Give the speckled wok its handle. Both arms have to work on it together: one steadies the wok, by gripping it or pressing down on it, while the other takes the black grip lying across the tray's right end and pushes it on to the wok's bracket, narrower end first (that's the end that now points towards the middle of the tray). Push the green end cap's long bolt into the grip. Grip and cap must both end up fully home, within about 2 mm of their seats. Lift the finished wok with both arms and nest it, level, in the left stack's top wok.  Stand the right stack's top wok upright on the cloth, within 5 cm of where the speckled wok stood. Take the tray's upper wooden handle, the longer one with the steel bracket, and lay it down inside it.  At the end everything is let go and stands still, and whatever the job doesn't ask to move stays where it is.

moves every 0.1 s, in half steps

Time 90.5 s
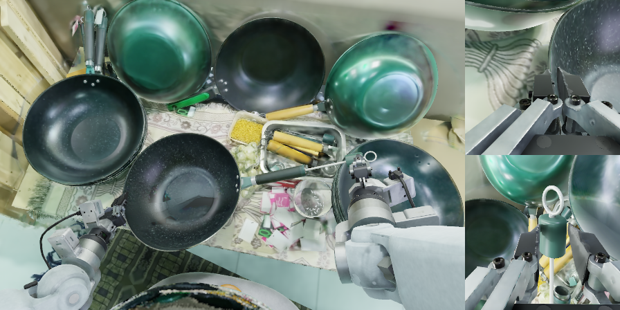C567 R575663319524562575533567434026e570531240 L430716318516554582593465505006e358622214

R507494503 L495518487494500501495
R507496503 L495518487494500501495
R504496501 L495518487494500501495
R504496501 L495518487494500501495
R502496502 L495518487494500501495
L495518487494500501495
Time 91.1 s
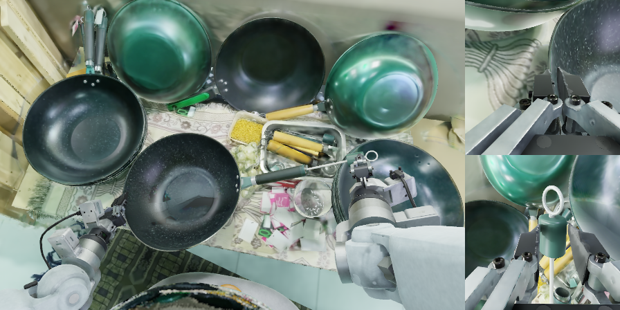C567 R576663319525561575533567434026e570531241 L430716318516554582593465505006e358622214

L495518487494500501495
L495518487494500501495
R513512506 L495518487494500501495
R524526509 L495518487494500501495
R531538510500502502490 L495518487494500501495
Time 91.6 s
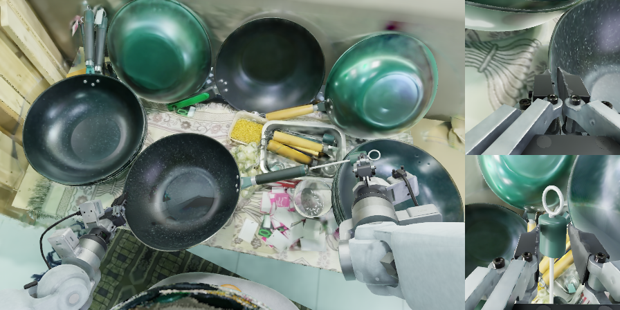C567 R579666321525561575533568434026e571533244 L430716318516554582593465505006e358622214

R531542512 L495518487494500501495
R509534506 L495518487494500501495
R490522502 L495518487494500501495
R474516501 L495518487494500501495
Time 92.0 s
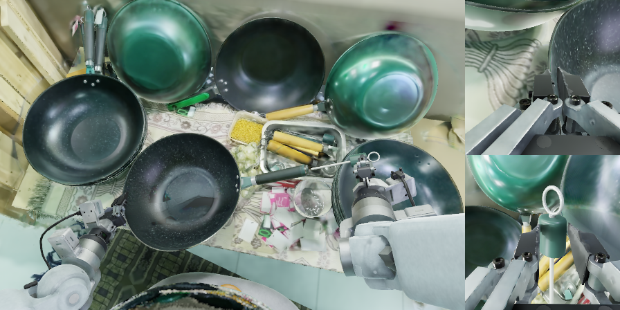C567 R580671322526561575532568434026e574539252 L430716318516554582593465505006e358622214

R471514500 L495518487494500501495
R455520499504498501490 L495518487494500501495
R440526496506498501490e483540567 L495518487494500501495
R425540490502496502490e466548578 L495518487494500501495
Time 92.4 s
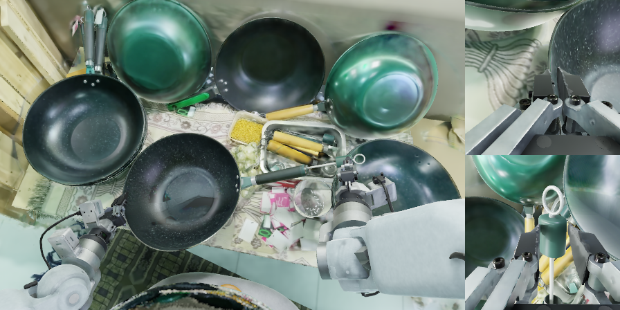C567 R572675322526558577532570437025e573545261 L430716318516554582593465505006e358622214

R419538494504494499490 L495518487494500501495
R432534495502494502490 L495518487494500501495
R442530495503496504490e463540550 L495518487494500501495
R461518498e458526537 L495518487494500501495
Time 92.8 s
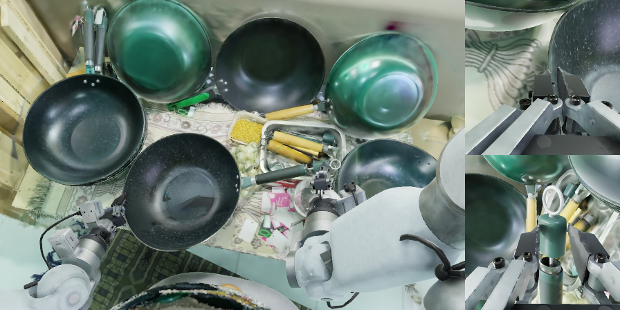C567 R560681321524556579533572439025e567554274 L430716318516554583593465505006e358622214

R465516499 L495518487494500501495
R473512499 L495518487494500501495
R473512499 L495518487494500501495
R477510498 L495520485494500501495
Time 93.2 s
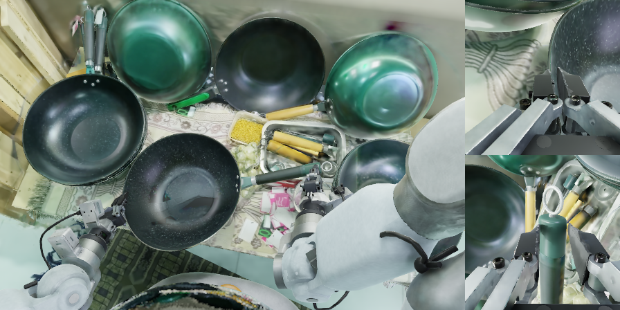C567 R556683321525555579533572439025e564557277 L430716318516554583593465505006e358622214

R484504501 L495520485494500501496
R485504499 L495520485494500501496
R485502499 L497520484494500501496
R485502499 L497520484492500502496
R485502499 L497520484492500502496
R485502499 L497520484494500501496
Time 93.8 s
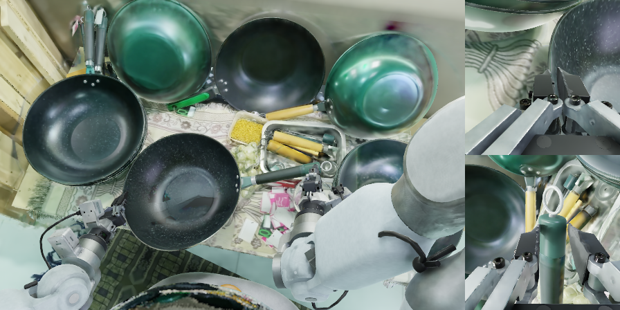C567 R556683321525555579533572439025e563558278 L430716318516554583593465506006e358622214

R485504499 L497520484494500501496
R485504499 L497520484494500501496
R485502499 L497520486492500502496
R487502498 L497520486492502502496
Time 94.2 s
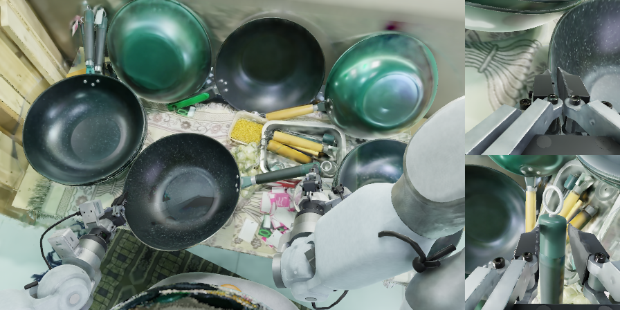C567 R556683321525555579533572439025e563558278 L430716318515554583593464506006e358622214

R491502498498498502520 L497520484494502501496
R498502498500498500520 L497520484495500503496
R502500500502500500515 L497520484494500501496
R505502497500502500505 L497520484492500502495
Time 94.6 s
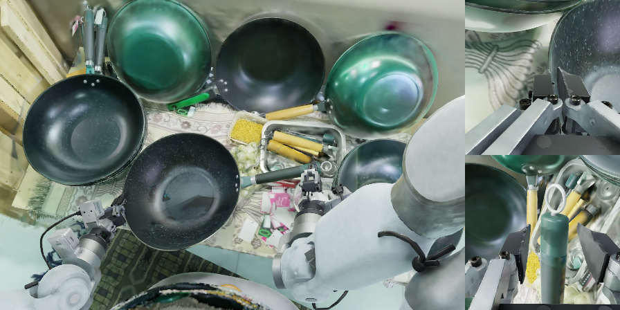C567 R556683322525555580534573440043e564558277 L430716318515554583593465506006e358622214

R500494490505510513500 L497520484492502502495
R497486484507516525500 L497518484494502501495
R485476476509526547500 L497520484494500501495
R481464475513536567500 L497520484494500501496
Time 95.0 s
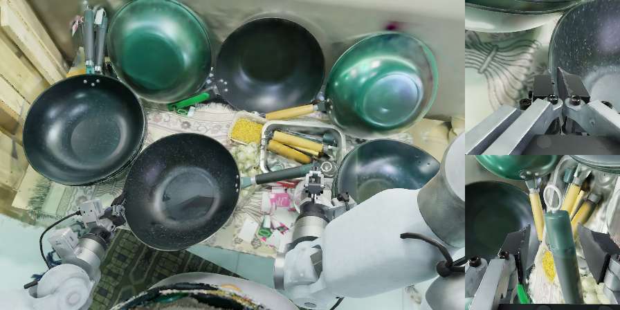C567 R555679318523556579504581442043e575558272 L430716318516554583593465505006e358622214

R470464492506536584500 L497520484494500501496
R463468507501532596500e659486367 L497520484494500501495
R467470517498540594500e642514374 L497520484494500501495
R472484514492546591500 L497520484492502502496
